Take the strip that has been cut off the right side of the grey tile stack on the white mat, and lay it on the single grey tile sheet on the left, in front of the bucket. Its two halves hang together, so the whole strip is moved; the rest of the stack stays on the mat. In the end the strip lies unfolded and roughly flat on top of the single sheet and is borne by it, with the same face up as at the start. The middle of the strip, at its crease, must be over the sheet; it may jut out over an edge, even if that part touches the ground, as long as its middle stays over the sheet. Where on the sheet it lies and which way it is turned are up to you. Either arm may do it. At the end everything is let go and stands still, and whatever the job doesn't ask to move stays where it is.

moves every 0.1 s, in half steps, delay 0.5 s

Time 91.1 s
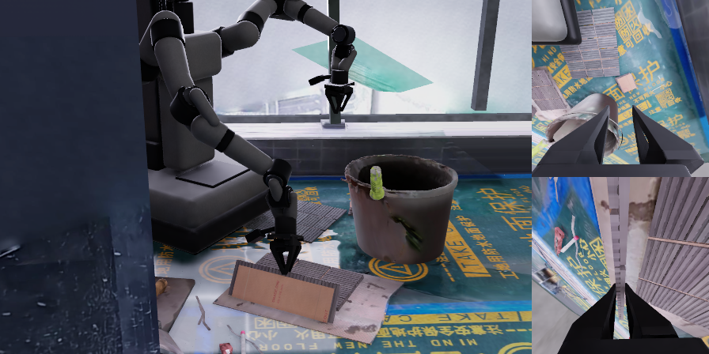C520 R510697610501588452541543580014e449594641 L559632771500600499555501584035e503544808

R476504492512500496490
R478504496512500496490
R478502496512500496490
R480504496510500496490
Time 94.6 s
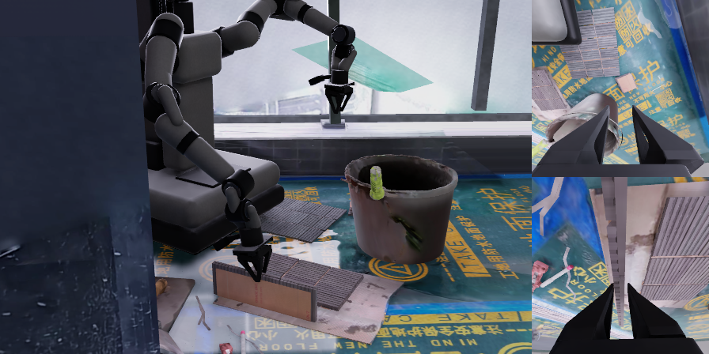C520 R494698604518598490546501589022e433591633 L559632771500600499555501584035e503544808

R512510506506496502500
R516518506506498506500
R518524510506498508500
R520524512508498510500
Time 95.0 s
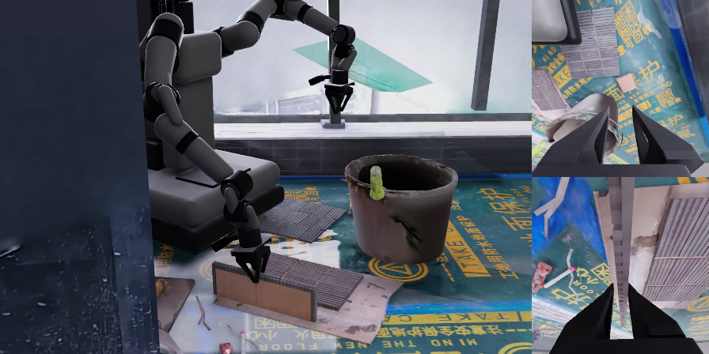C520 R493698602517598489547502588022e433591633 L559632771500600499555501584035e503544808

R520524514510498510500
R520518516508498508500
R520516522506498506500
R518514522506498502494
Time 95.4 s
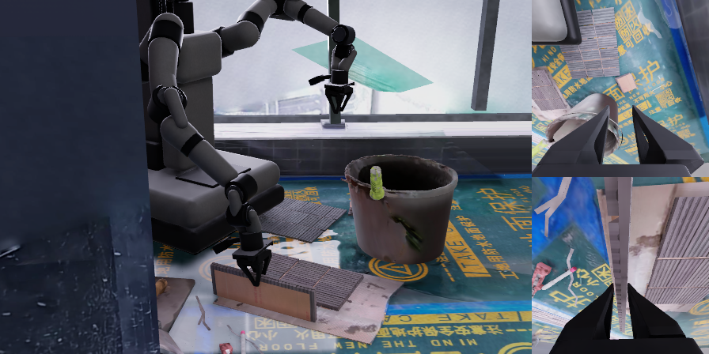C520 R494700601514599491546502589022e438593635 L559632771500600499555501584035e503544808

R512510520506498500494e498510502
R506506512
R506502508
R506502506
